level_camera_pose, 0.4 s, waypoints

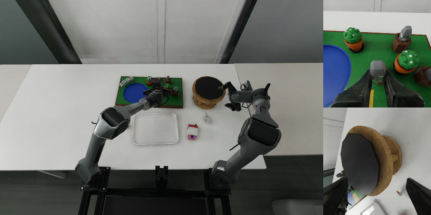R 342 755 528, -36 76 55, 45 65 -61, 99. L -20 821 623, 1 66 75, 100 -3 1, 19. Camera 907, 0 86 52, 100 0 0
R586689382464576555545565439099 L495705406501566575600497501019

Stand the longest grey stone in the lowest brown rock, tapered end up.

R586688382462574555543567440100 L496705407503563577600499497008
